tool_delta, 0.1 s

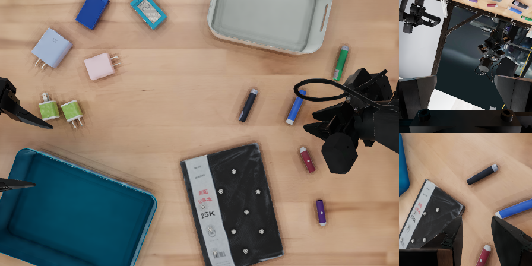R 193 747 -15, -69 73 -2, 57 55 62, 26. L -224 662 -58, 98 1 -22, 21 30 93, 80. Camera 858, 1 100 -4, 100 -1 0

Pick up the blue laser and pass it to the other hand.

R498503510491494516499 L500500500500500500500
